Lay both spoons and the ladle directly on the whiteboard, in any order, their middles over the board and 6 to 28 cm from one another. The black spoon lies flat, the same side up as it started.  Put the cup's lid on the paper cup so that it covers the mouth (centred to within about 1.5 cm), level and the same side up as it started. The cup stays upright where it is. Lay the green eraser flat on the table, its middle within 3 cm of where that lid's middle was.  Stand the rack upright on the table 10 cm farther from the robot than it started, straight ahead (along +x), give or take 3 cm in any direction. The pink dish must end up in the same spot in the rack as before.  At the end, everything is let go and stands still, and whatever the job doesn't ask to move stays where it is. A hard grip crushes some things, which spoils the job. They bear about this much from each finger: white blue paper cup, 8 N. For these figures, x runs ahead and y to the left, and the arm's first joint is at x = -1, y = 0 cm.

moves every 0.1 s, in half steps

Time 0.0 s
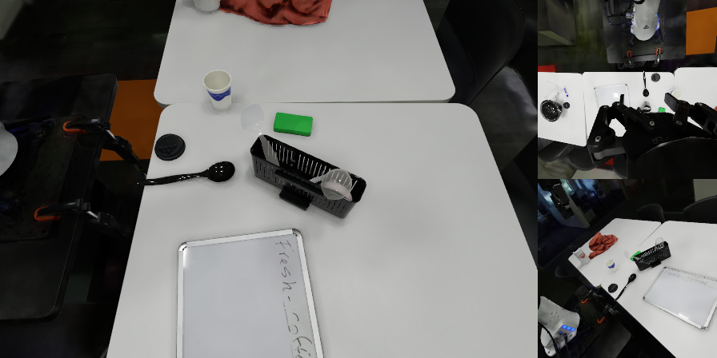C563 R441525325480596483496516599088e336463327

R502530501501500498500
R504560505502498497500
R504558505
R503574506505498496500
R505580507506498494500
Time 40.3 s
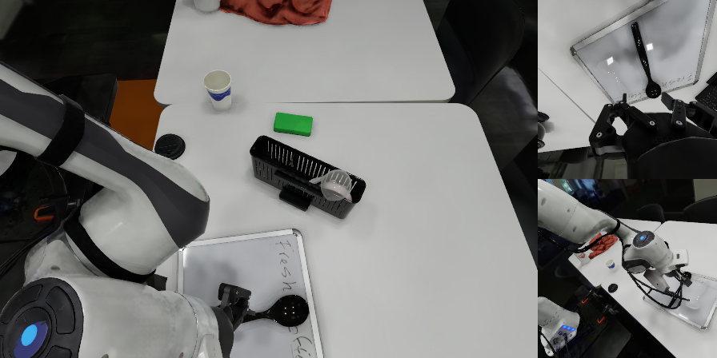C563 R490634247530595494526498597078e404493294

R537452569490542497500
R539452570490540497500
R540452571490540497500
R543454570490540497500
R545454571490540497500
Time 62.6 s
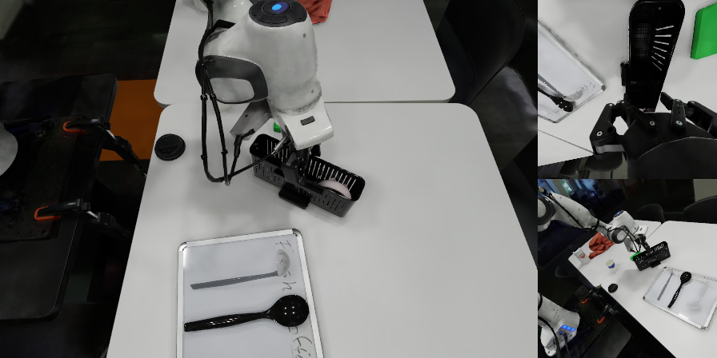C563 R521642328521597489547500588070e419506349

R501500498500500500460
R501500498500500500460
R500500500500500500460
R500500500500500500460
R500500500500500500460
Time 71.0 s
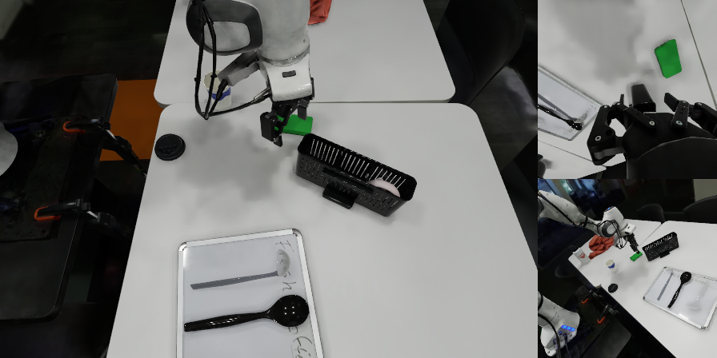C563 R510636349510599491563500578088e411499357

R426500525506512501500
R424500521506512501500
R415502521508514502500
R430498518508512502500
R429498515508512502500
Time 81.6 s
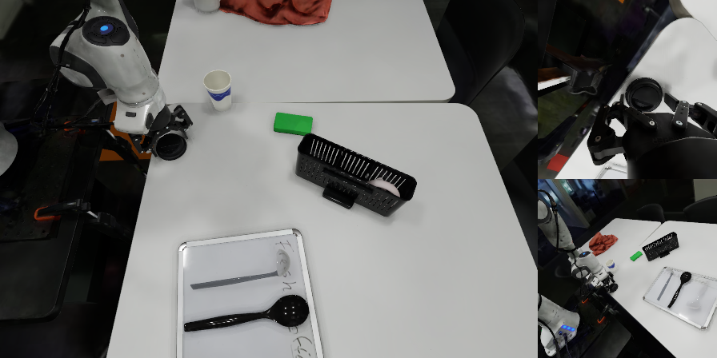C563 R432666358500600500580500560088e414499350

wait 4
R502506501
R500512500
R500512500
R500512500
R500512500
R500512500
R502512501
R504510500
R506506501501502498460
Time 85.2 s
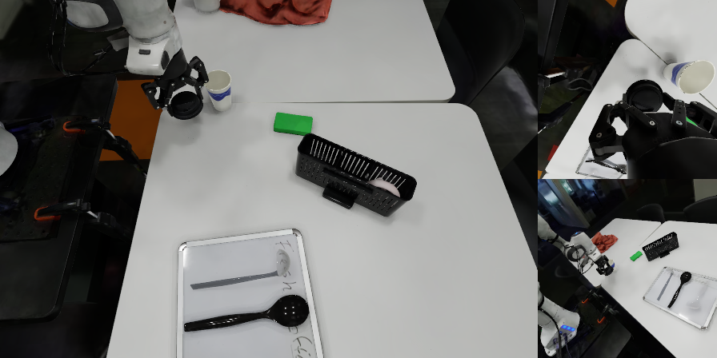C563 R449640374502600498580499560079e386481364

R573392607503502506490
R564408603503502506490
R555426593503502506490
R547444584502502505490
R532492562
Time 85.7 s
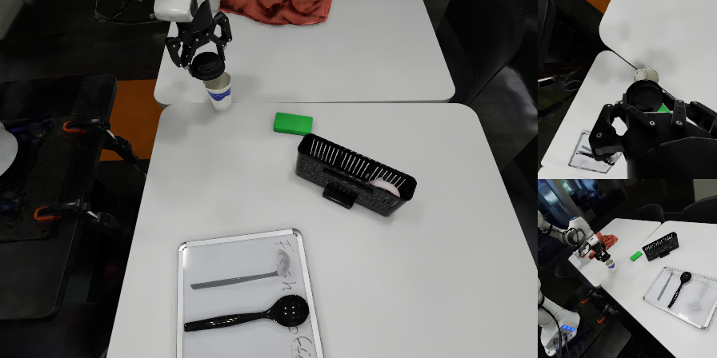C563 R463626390502600500580498560079e382480366

R520530546
R508554530
R498562524501502507490
R499556522504502505490
R500542521
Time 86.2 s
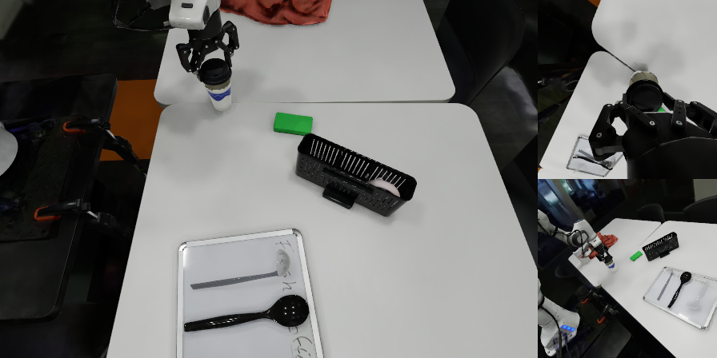C563 R465635393501600497581501559079e387486372

R502530522506500501490
R500516521506498501490
R499510522506496501490
R499508522506496501490
R498508520508498502490
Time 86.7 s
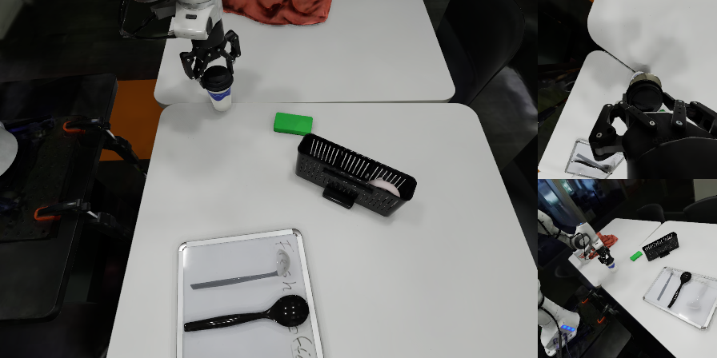C563 R465640393500600497581502559079e389489374

R498510520508498502490
R499510518508498502490
R498504520506496501490
R498498520506496501490
R497494521507496499490
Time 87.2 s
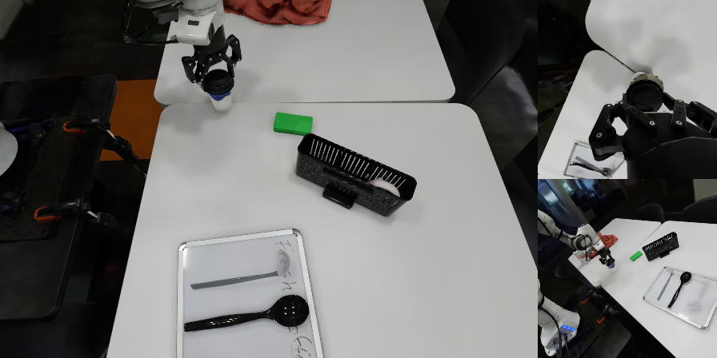C563 R465643393500600497581502558079e391491375

R497492521507498499490
R495490520506498501490
R495490518506498501490
R496492516506498501490
R494492510
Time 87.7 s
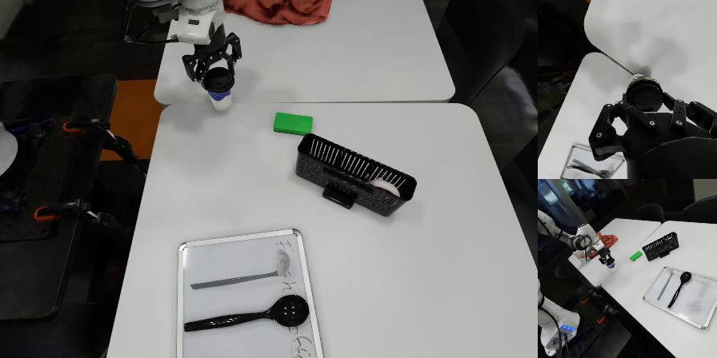C563 R466643395500600499581500559079e391491375

R494492506
R496492503
R497492501
R496494500
R495496497
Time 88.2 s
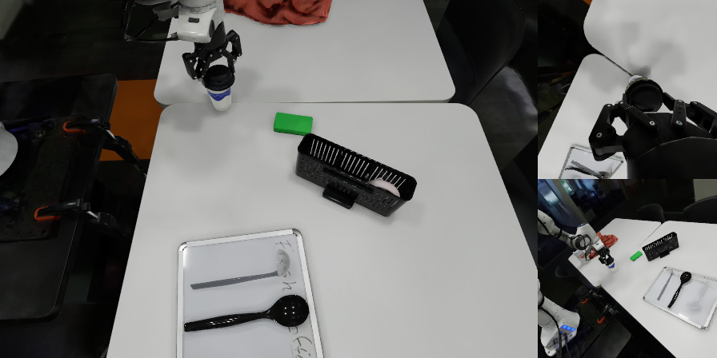C563 R466642396501600500580499559079e390491375

R493498496
R493500496
R493500496
R495500497
hold
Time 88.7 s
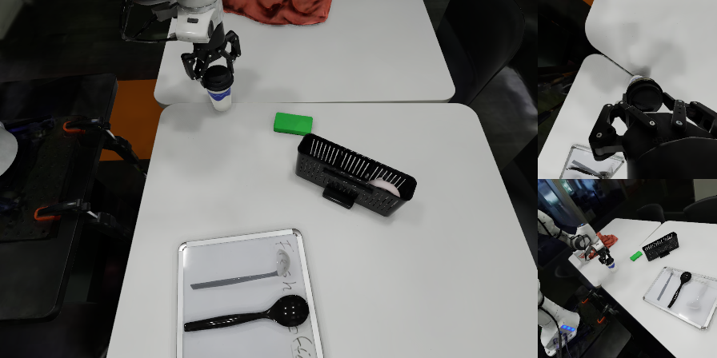C563 R465642395500600500581500559079e390491374

hold
hold
hold
R500500500500500500514
R500500500500500500509
R500500500500500500509
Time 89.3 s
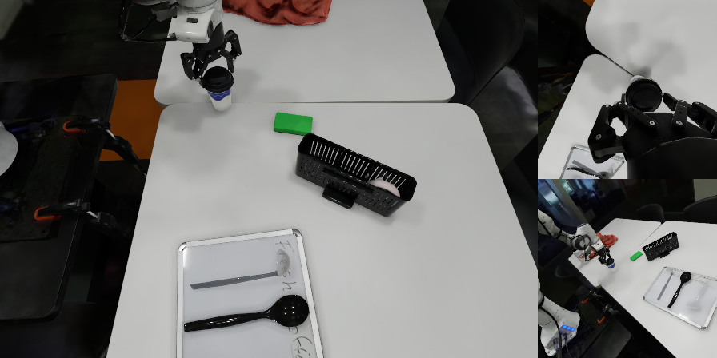C563 R465642395500600500581500559086e390490374

hold
hold
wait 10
R500468500
R503434499
R532416488500486500500
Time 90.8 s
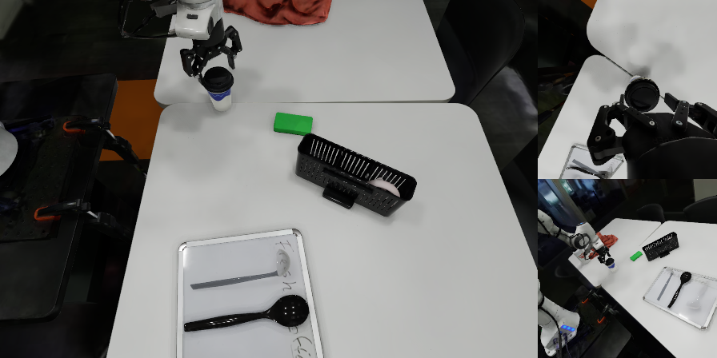C563 R466638396500600501580500560088e390489373

R559410473498474499500
R575450464497466501500
R586494461496464500500
R592532460496464500500
R575546473494472499500
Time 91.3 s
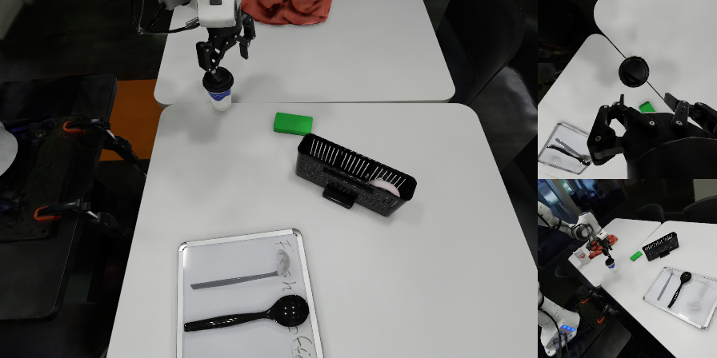C563 R477629389500600503567498574088e392486366

R576560479494472499490
R581566483494468499490
R590568482494466499492
R581560483496472500500
R584560481496472500500
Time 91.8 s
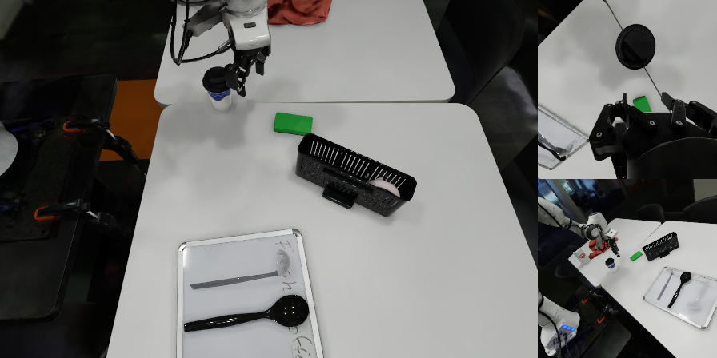C563 R489637385500600502553498585078e402494366

R587562480496468500500
R592566479496464500500
R578560484496472500500
R579564482496472500500
R582568482494468499500
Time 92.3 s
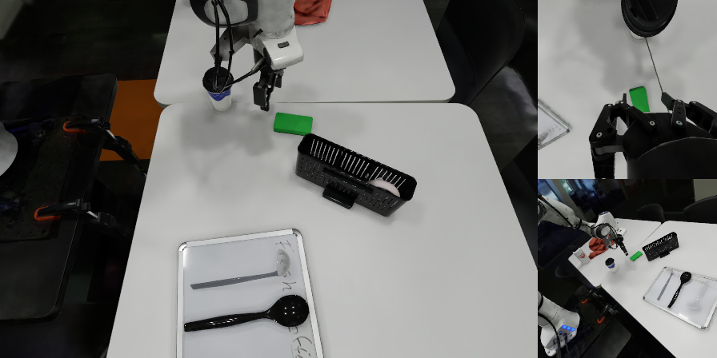C563 R501644380499600502537498593078e411504363

R589570481494466499500
R577564486496472500500
R563572490496478500500
R550574493496482500500
R539576499496484500500
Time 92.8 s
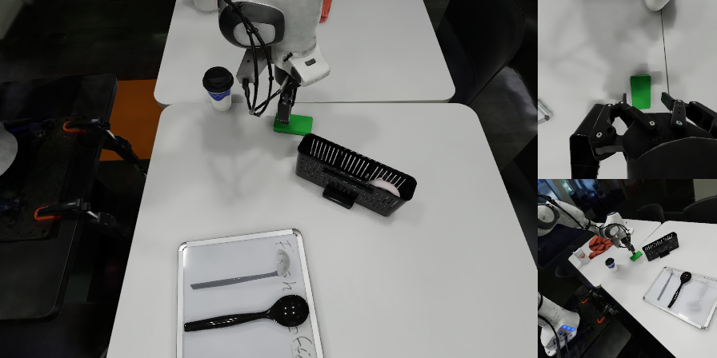C563 R512651376499600502524498597078e418514360

R534572501496486500500
R529564502496488500500
R524550502496492500500
R517546503496494500500
R511542504496496500500
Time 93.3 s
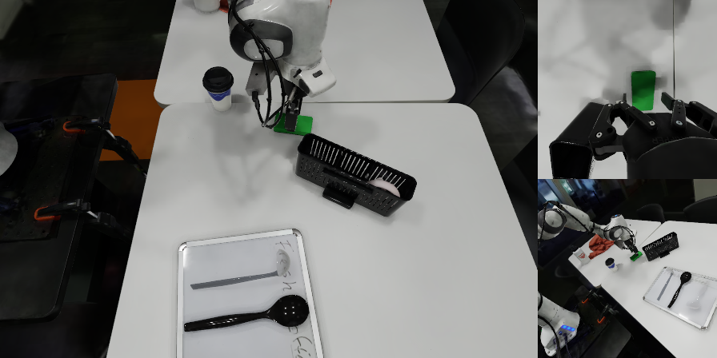C563 R515658375499600502520498598078e421521359

R509544505496496500500
R506546506
R506546506
R505544503
R505538503
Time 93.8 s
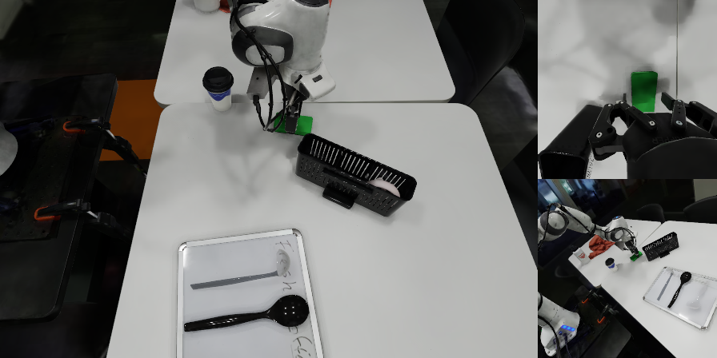C563 R515661376499600502519498598078e422524359

R507532504
R507528504
R507526504
R505526503
R505526503
